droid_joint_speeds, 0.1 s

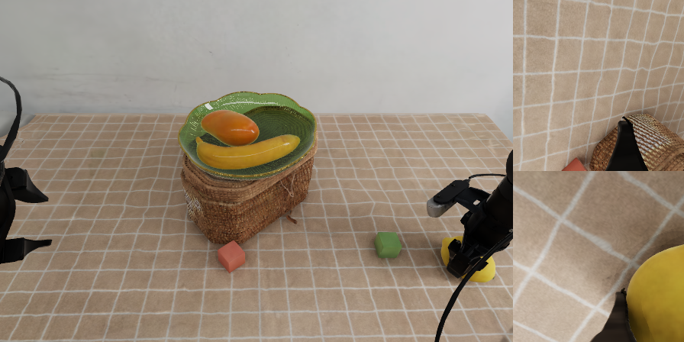R joints -9 104 -62 0 51 -45, 323 -348 28, 1 0 -100, 58 -81 1, 61. L joints -2 58 -52 0 56 -101, 259 294 210, 53 0 -85, 84 16 53, 48. Camera 15 27 516, 74 -1 -67, 0 -100 1

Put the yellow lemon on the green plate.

[0.00, -0.07, -0.07, 0.00, 0.14, 0.02, 0.80, 0.00, 0.00, 0.00, 0.00, 0.00, 0.00, 0.51]
